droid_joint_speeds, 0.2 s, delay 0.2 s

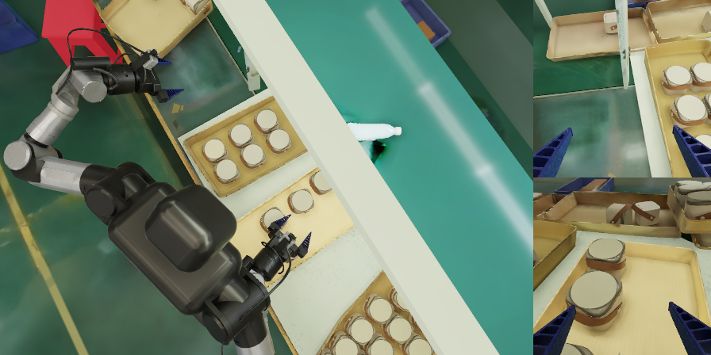R joints 26 -52 46 -144 63 53 -7, 278 -206 158, 94 3 -35, 3 -100 -1, 93. L joints 45 66 59 -121 109 51 119, 343 429 338, 77 -29 -57, -36 -93 -2, 103. Camera 160 -156 1404, 13 12 -98, 68 -73 0

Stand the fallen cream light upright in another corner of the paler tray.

[0.43, -0.08, 0.15, 0.05, 0.57, 0.01, 0.39, 0.09, 0.00, 0.00, 0.00, 0.00, 0.00, 0.00, 0.00, 0.00]
